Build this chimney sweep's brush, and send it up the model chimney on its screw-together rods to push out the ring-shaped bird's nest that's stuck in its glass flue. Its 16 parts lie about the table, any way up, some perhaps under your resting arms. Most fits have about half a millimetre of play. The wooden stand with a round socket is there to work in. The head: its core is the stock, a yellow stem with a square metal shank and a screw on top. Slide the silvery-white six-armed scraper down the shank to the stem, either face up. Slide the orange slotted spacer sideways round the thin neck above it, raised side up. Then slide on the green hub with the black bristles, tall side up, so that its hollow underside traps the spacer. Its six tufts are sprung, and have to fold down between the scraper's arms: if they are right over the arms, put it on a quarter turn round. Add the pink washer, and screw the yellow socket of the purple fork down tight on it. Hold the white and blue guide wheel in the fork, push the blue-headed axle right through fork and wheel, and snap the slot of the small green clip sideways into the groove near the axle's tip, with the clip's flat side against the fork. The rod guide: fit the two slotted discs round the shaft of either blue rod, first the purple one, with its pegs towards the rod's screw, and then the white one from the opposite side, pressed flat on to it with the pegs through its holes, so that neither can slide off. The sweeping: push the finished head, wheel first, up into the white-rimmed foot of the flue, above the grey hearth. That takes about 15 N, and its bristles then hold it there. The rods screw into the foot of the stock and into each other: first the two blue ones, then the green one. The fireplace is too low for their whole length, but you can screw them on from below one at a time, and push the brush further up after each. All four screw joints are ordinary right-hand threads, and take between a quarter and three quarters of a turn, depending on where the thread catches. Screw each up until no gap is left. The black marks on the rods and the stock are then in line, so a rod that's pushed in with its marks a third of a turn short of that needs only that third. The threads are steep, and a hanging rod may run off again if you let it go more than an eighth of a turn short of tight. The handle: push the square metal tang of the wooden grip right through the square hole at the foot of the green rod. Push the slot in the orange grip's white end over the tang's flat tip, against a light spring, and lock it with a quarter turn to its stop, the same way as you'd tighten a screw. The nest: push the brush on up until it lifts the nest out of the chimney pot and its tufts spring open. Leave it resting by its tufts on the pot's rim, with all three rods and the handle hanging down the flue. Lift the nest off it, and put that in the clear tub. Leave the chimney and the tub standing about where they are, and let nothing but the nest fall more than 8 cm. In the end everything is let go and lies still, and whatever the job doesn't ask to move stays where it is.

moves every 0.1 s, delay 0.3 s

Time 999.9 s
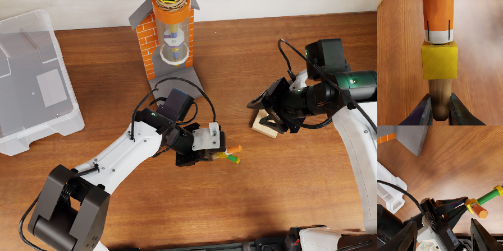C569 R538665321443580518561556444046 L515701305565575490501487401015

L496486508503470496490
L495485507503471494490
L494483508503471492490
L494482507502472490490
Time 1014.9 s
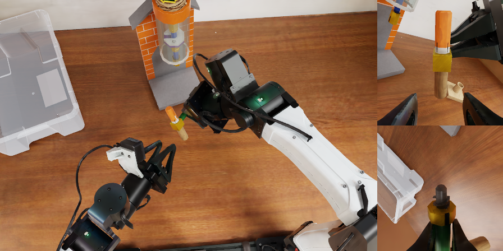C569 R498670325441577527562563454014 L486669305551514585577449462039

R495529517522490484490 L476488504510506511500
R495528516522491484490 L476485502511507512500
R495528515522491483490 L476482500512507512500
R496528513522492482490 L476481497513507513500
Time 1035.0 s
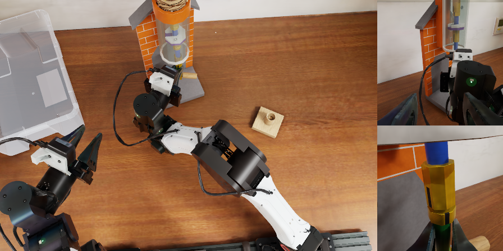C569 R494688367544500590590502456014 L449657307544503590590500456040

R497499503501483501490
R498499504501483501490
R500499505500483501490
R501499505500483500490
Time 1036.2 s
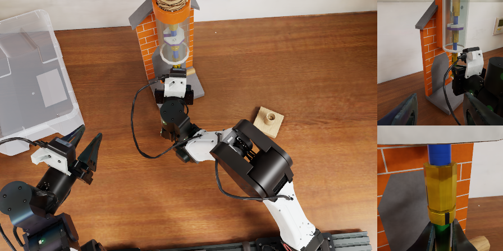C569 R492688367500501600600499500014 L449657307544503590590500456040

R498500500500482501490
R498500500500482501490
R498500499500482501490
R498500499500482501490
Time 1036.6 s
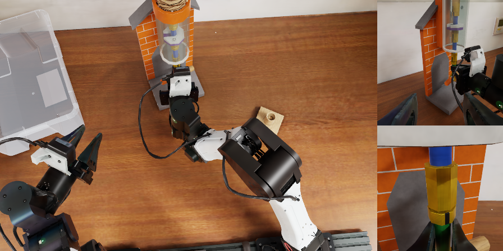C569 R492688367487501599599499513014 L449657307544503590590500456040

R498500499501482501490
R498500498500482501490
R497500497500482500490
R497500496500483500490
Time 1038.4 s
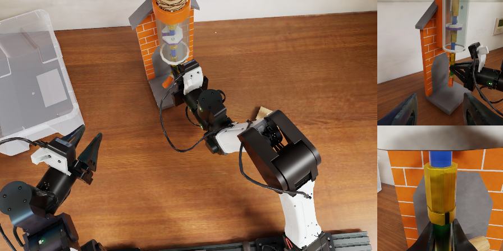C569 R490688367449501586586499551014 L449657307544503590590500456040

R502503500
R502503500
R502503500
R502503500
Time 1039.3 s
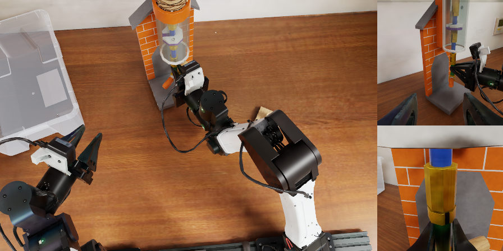C569 R490688367447500585585499553014 L449657307544503590590500456040

R501503500
R501503500
R500502500499499500490
R500500499499497499490
R499503500499493499490
R498506500498490499490
R497506500498487499490
R495506498498485498490
R494506497498484498490
R493506497499483499490
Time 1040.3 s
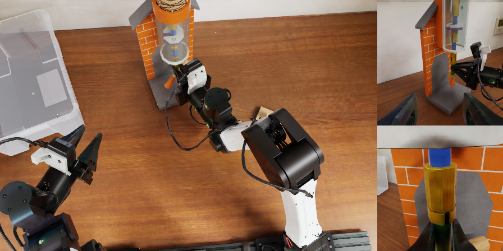C569 R491688368443500582582499557014 L449657307544503590590500456040

R492506498499483499490
R492506499499483498490
R491506500499483498490
R491506500499482499490
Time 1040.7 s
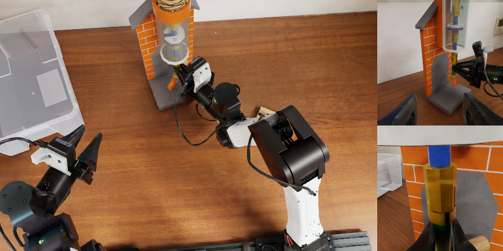C569 R492688367432500573573499568014 L449657307544503590590500456040

R491506500499482499490
R491507501499482499490
R491507501500482499490
R491507501500483499490
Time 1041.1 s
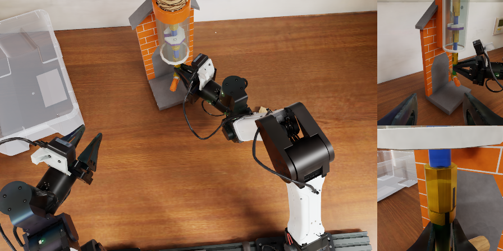C569 R492688366421501562562500579014 L449657307544503590590500456040

R492507500500483499490
R492507500500483499490
R493507500500482499490
R493507500500482499490
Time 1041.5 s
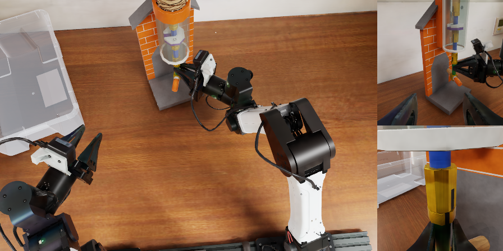C569 R491688366412501548548500588014 L449657307544503590590500456040

R494507500500482499490
R494507499500483499490
R494507499500483499490
R495507499501483499490
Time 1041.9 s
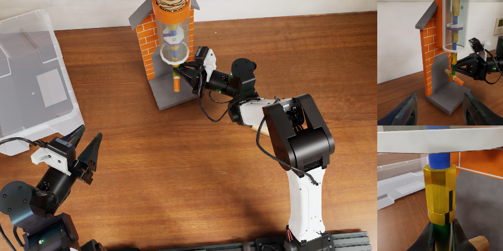C569 R491687366406501534534501594014 L449657307544503590590500456040

R495507500501483499490
R496507500501483499490
R496507499501483499490
R496507499501484500490
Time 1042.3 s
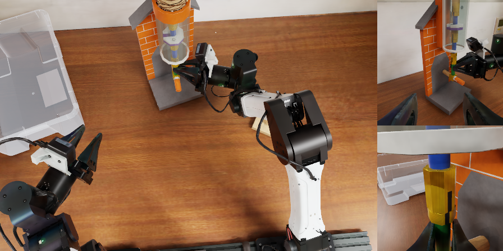C569 R490687366402501519519501598014 L449657307544503590590500456040

R496507499501487500490
R497507499500489500490
R497507500499493499490
R497507501499495499490
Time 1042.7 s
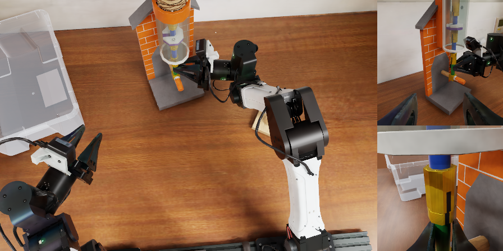C569 R490687366400501504504500600014 L449657307544503590590500456040

R497504502501497500490
R498502503
R498502503
R498502504
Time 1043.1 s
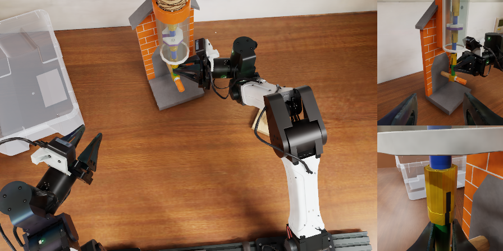C569 R490687365400501498498501600014 L449657307544503590590500456040

R498503504
R498502504
R498502504
R498503504
R498502504
R497503504
R498502504
R498503504
R497502504
R498502504
R498502504
R498502504501499500524
R498503504501499500524
R498503504501499500516
R498508503
R498509503
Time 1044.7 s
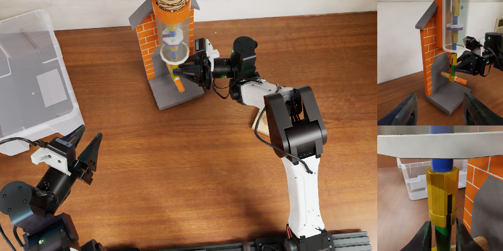C569 R490686365400501497497499600028 L449657307544503590590500456040

R498509503
R498509503
R498511502
R499512501497500499500
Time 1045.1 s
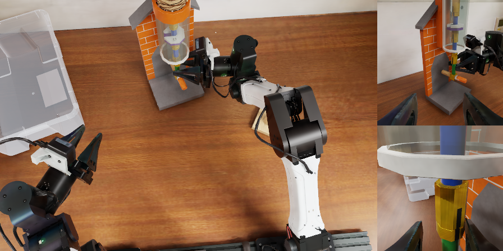C569 R490685365400500497497498600036 L449657307544503590590500456040

R499513501496500499500
R499513501496500499500
R499513501496500499500
R499513501496500499500
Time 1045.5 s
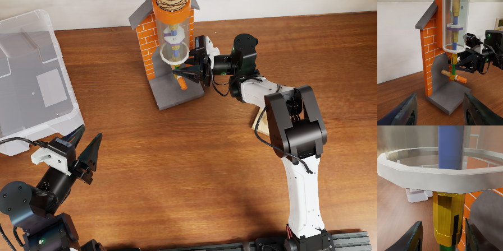C569 R490684366400500496497496600036 L449657307544503590590500456040

R499513501496500499500
R499513501496500499500
R499511500497500499500
R499507500
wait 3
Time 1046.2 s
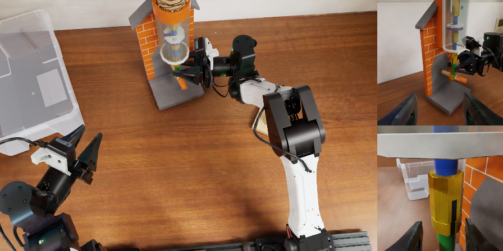C569 R490687366400501496496499600036 L449657307544503590590500456040

R498498499500502500500
R497496498500504500500
R498496498500507500500
R500496498500511501500
R501492499501514501500
R501486500501516501500
R501479501502517502500
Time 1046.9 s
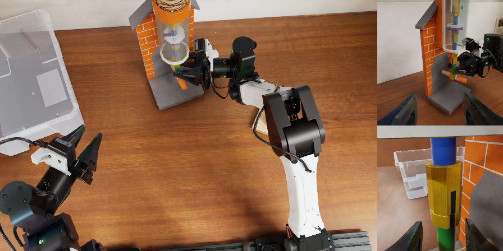C569 R490689366400501499499500600036 L449657307544503590590500456040

R501476501503518502500
R500479501501519502500
R499481501501519502500
R499482501501519502500
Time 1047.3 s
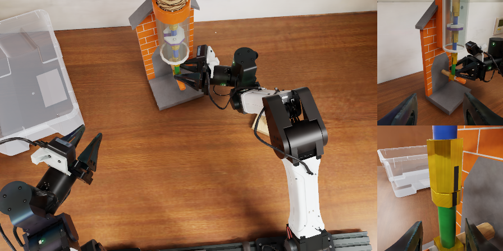C569 R491691366401501513513500599036 L449657307544503590590500456040

R500481502501519502500
R502481502501519502500
R502480502502520503500
R502481501502519503500
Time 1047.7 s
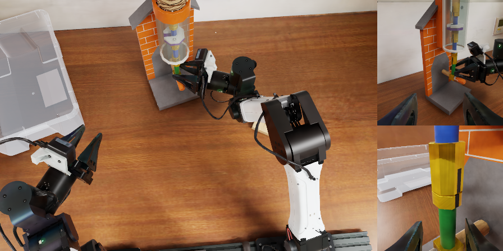C569 R491691366404502529529500596036 L449657307544503590590500456040

R503482501501518503500
R503482501501515503500
R504481501501513503500
R504481499501509503500
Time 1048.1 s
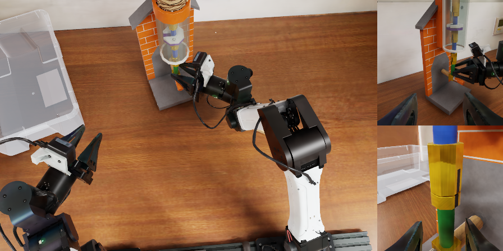C569 R490691366410502544544499590036 L449657307544503590590500456040

R503481497502506503500
R504482498502504502500
R505484499502503502500
R505485498502503502500
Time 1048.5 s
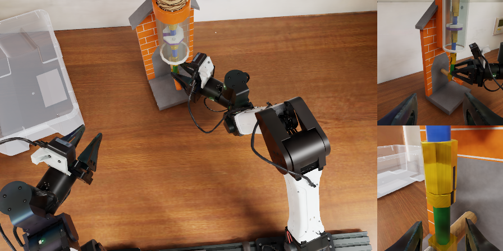C569 R491691368415503553553500585036 L449657307544503590590500456040

R504484498502503502500
R503485497502502502500
R503485497502502502500
R503485497502502502500
R502485497502502502500
R502485496502502502500
R503485497502502502500
R503485497502502502500
R503485497502502502500
R502485497502502502500
R502485496502502502500
R503485497502502502500
R503485497502502502500
R501483497502502502500
R498481496502502502500
R499481497502502502500
R500481497502502502500
R500483497502502502500
R500485496502502502500
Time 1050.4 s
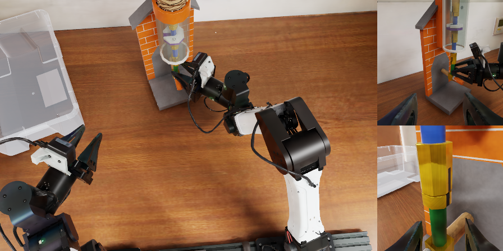C569 R491691368416503555555500584036 L449657307544503590590500456040

R500484496502502502500
R499485496502501502500
R499485496
R499485496
R499484496
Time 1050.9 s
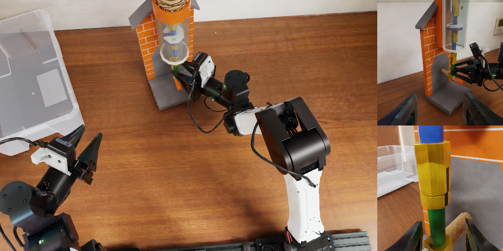C569 R491691368417503555555500583036 L449657307544503590590500456040

R499485496
R500485496
R500485496
R500485496
R499485496
R500485496
R500488496
R500492497
R500493497
R500493497
R500493497
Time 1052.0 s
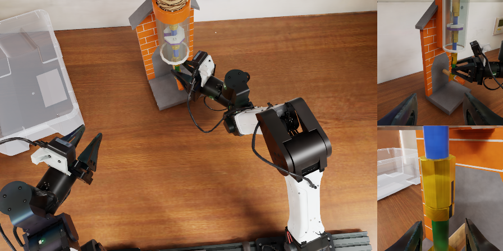C569 R491689368417501555555499583036 L449657307544503590590500456040

R500493497
R500494497
R501495498
R501498499
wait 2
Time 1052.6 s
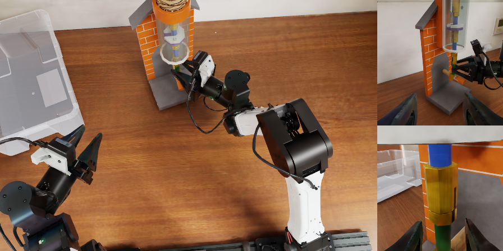C569 R491688368417500555555499583036 L449657307544503590590500456040

R500500500500501500464
R500499500500501500464
R500499500500500500488
R500499500500500500488
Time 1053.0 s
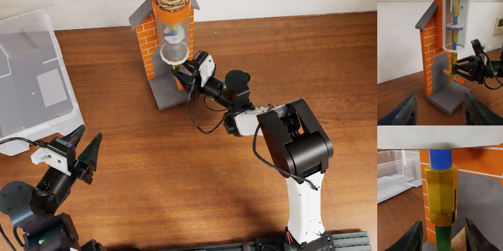C569 R491688368417500556556499583024 L449657307544503590590500456040

R500499500500500500488
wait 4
R500499500500498500490
R500498501500497500490
R500498500500494500490
R499498500500491500490
R498497500500488500490
R500497502501487500490
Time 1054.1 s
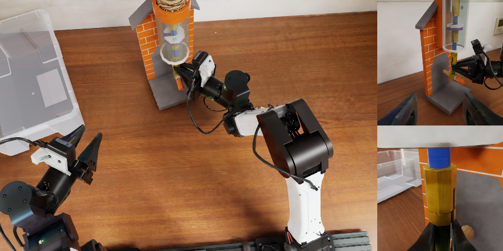C569 R491688367417500556556499583013 L449657307544503590590500456040

R501498502501486500490
R500498502502485500490
R498498503503485500490
R498498503503484501490
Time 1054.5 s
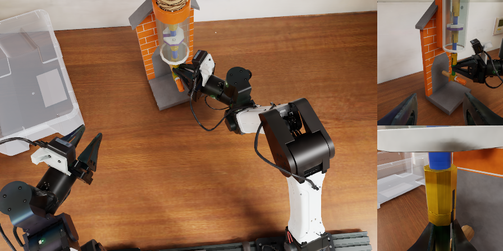C569 R491688366412502548548501588013 L449657307544503590590500456040

R499498503503484501490
R500498503503484501490
R501498503503485500490
R501498503503485500490
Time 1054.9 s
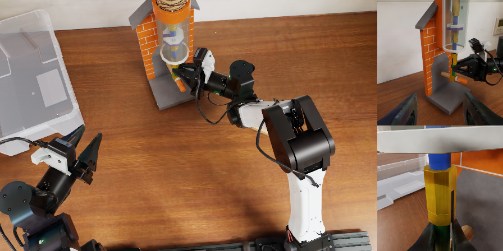C569 R490688366407502537537502593013 L449657307544503590590500456040

R501498503504484501490
R501498503504484501490
R501498502504484500490
R502498501503484500490
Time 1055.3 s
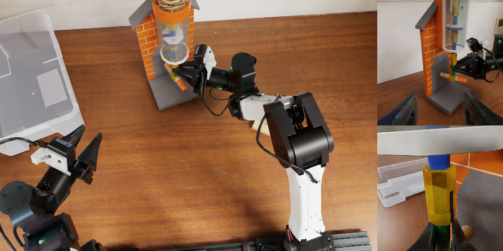C569 R490687366403502523523502597013 L449657307544503590590500456040

R502498501504485501490
R503499501504485501490
R503499500503487501490
R503499500503488500490
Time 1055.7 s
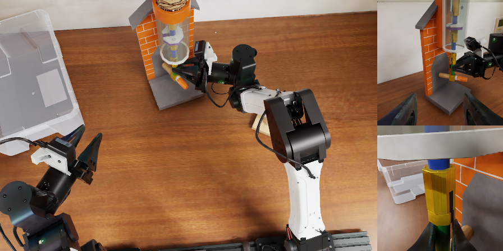C569 R489687366401501511511502599013 L449657307544503590590500456040

R503499501503491500490
R503499502504494501490
R503500502504495501490
R502501502504496501490
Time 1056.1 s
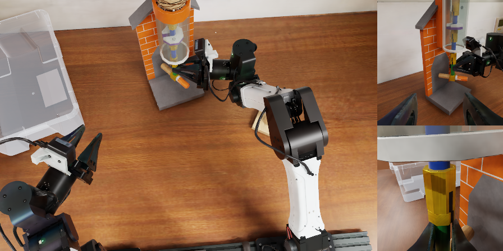C569 R489687366400501503503503600013 L449657307544503590590500456040

R502501503504496501490
R502501503504496501490
R502501503504496501490
R502501503504496501490
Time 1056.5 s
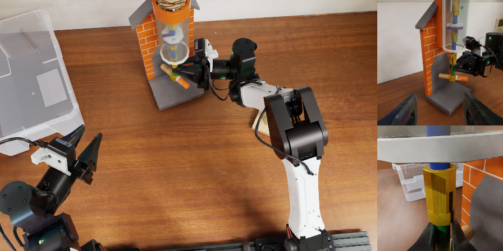C569 R489687365400501502502503600013 L449657307544503590590500456040

R502501503503496501490
R502501503503496501490
R502501503503496501490
R502501503503496501490
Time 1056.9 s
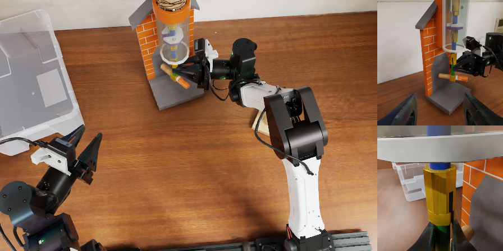C569 R489687365400501502502502600013 L449657307544503590590500456040

R502501503503497501490
R502501503503497501490
R502501503503497500490
R502501503503497500490
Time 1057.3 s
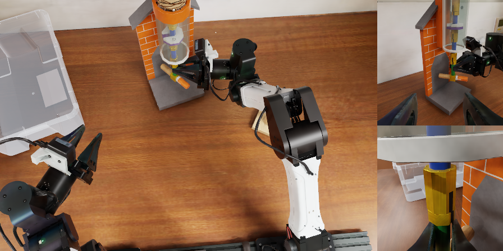C569 R489687365400501502502502600013 L449657307544503590590500456040

R502501503503497501490
R502499503503497500490
R502498503503498500490
R502496503503498500490
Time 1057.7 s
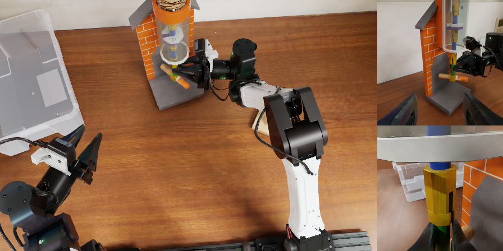C569 R489687365400501501501502600013 L449657307544503590590500456040

R502495503503498500490
R502493503503499500490
R502492503
R502490503502500500490
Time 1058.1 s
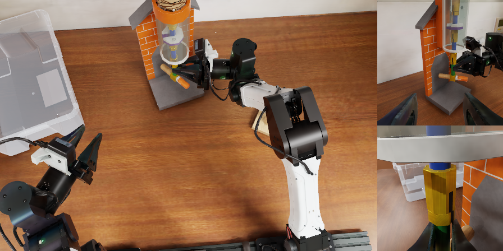C569 R489687365400501501501502600013 L449657307544503590590500456040

R502489503
R502489503
R502489502503500500490
R502489502503499500490
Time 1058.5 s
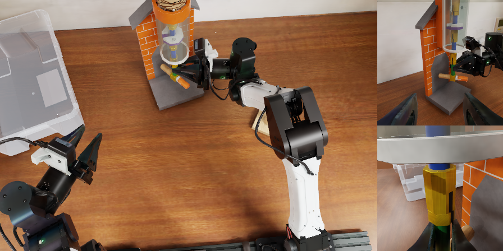C569 R489687365400502501501503600013 L449657307544503590590500456040

R503489502504500500490
R503489503504500500490
R502489502504500501490
R502489502504499501490
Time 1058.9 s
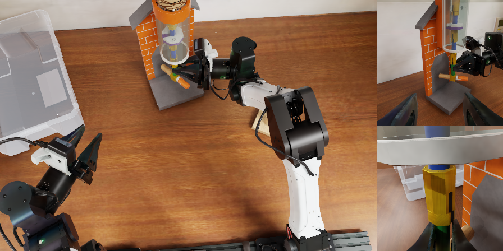C569 R489687365400502501501504600013 L449657307544503590590500456040

R502489503504500501490
R502489503504500501490
R502489503504500501490
R503489503504500501490
R503489503504500501490
R502489503504500501490
R502489502504499501490
R502489502504499501490
R502489503504500501490
R502489503504500501490
R503487503504500501490
R503485503504500501490
R503485503504499501490
R503485503504499501490
R502485503504500501490
R502485504504500501490
R503485504504500501490
R503485503504499501490
R503485503504499501490
R503485503504500501490
R503485504504500501490
R503485504504500501490
R503485503504499501490
R503485503504499501490
R503485503504500501490
R503485504504500501490
R503485504504500501490
R503483504504500501490
R503481504504499501490
R503481504504499501490
R503481504504500501490
R503481505504500501490
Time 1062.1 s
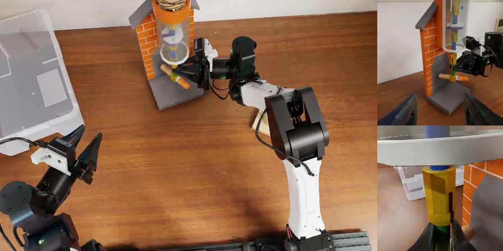C569 R489687365400503501501504600013 L449657307544503590590500456040

R503481505504500501490
R503481504505500501490
R503481505505500501490
R503481504505500502490
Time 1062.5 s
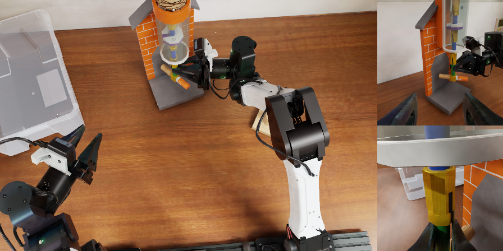C569 R489687365400503501501504600013 L449657307544503590590500456040

R503481504505499502490
R503482504504499501490
R503482504504500501490
R503482505504500502490
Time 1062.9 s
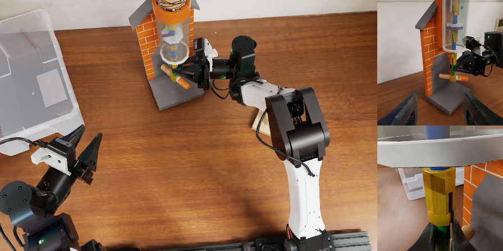C569 R489687365400503501501504600013 L449657307544503590590500456040

R503482505504500502490
R503482505504500502490
R503482505504500501490
R503482505504500501490
R503480505504500502490
R503478505505500502490
R504478505504500502490
R503478505504499502490
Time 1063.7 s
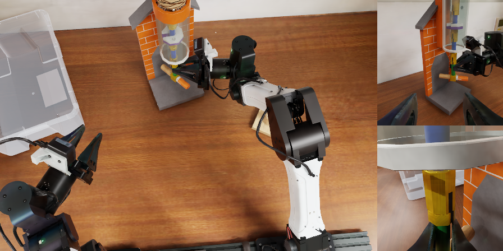C569 R489687365400503501501504600013 L449657307544503590590500456040

R503478505504499502490
R504478506504500502490
R504478506504500502490
R504478506504500502490
R503478506504500502490
R504478506504500502490
R504478506504500502490
R503478506504500502490
R503478506505500502490
R504478506505500502490
R504478506504500501490
R503478506504500502490
R504478506505500502490
R500500500500500500490
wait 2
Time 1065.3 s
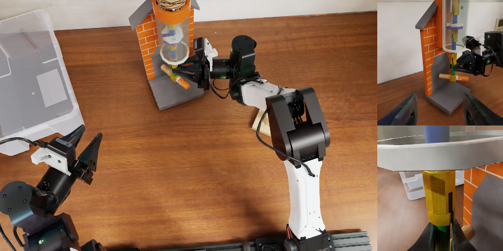C569 R489687365400504501501505600013 L449657307544503590590500456040

R502498501
R503497502
R503495502502500501490
R503493502503500501490
R503491503504500502490
R502490503504500502490
R502489504504499502490
R503490504504499501490
R502490504504499501490
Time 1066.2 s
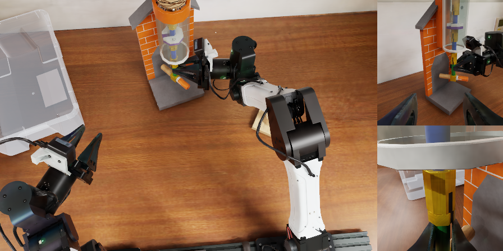C569 R490687365400503501502504600013 L449657307544503590590500456040

R502490504504500501490
R502490504504500501490
R503490504504500501490
R502490504504499501490
R502490504504499501490
R502490504504500501490
R502490504504500501490
R502490504504500501490
R502490504504499501490
R502490504504499501490
R502490504504500501490
R502490504504500501490
R502490504504500501490
R502490504504500501490
R502490504504500501490
R502489504504499501490
R502487505504500501490
R503486505504500501490
R502485505503499501490
R502485505503499501490
R502486504503499501490
R502489503503499501490
R502493501
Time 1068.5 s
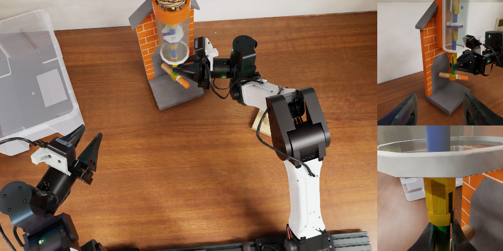C569 R490686365400503502502503600013 L449657307544503590590500456040

R502493501
R502493501
R502493500
R502493500
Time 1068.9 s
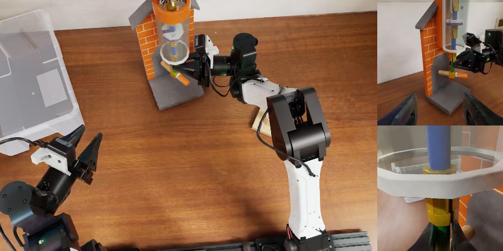C569 R490684366400502502502501600013 L449657307544503590590500456040

R502493501
R502493500
R502493500
R502493501
R502493500
R502493500
R502493501
R502493500
R502493501
R502493501
R502493500
R502497501
R502500501500499500490
R502501501
R502504501
R502507501499499500490
R502509501
R502509501
R502510501
R502510501
R502510501
